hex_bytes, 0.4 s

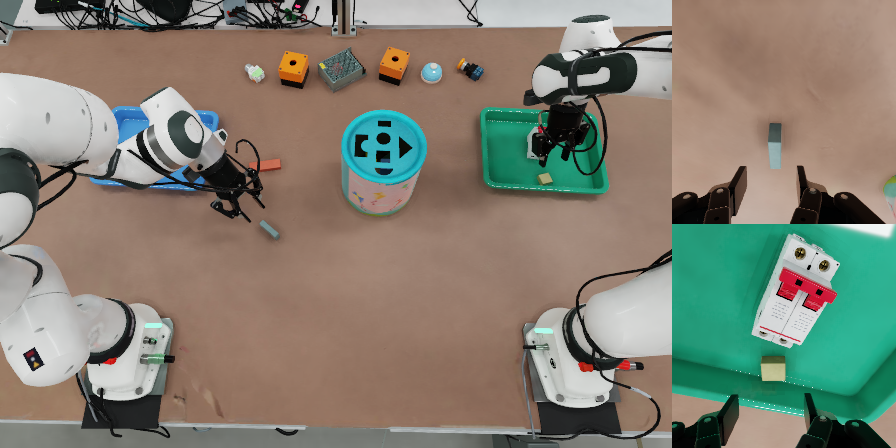R 558 943 539, 14 90 -42, 96 -3 27, 61. L -229 945 399, 44 81 -39, 66 0 76, 48. Camera 1024, -2 93 36, 100 2 0

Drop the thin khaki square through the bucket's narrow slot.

8068028037FE813801502800800800800800800790
